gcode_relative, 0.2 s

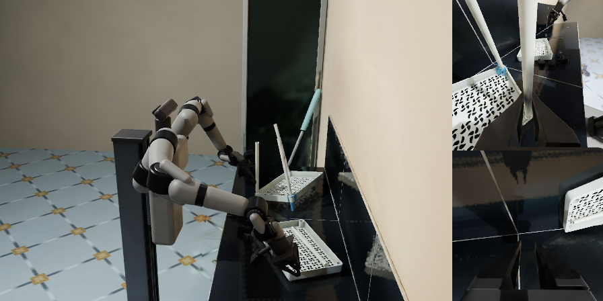R 541 -392 124, 52 8 -85, 1 99 11, 25. L 360 307 100, 51 -81 -28, -86 -50 -11, 14. Base. Camera 500 -1552 925, -14 93 -34, 99 15 0

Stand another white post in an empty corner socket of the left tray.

T2 G91 G1 X-2.7 Y6.6 Z-0.6 A-4.9 B-3.2 C-0.2 S0.0
